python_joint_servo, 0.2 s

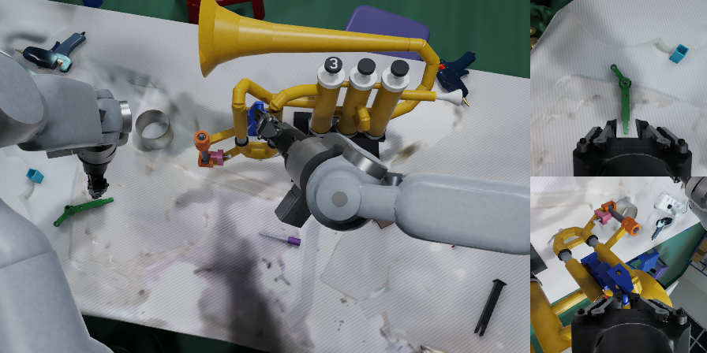R joints 31 71 -73 110 -30 -26 -43, 525 162 351, 65 54 -53, -11 76 64, 10. L joints 131 56 -25 -84 104 -27 -29, 409 526 82, -14 31 -94, 86 51 4, 29. Camera 95 58 1046, 41 9 -91, 21 -98 0
right.servo_j([0.547, 1.239, -1.277, 1.924, -0.517, -0.462, -0.753])
right.gripper.move(0.010)
left.servo_j([2.280, 0.981, -0.443, -1.474, 1.812, -0.471, -0.505])
left.gripper.move(0.029)

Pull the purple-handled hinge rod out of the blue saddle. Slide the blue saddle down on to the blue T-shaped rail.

right.servo_j([0.496, 1.236, -1.254, 1.922, -0.572, -0.452, -0.780])
right.gripper.move(0.000)
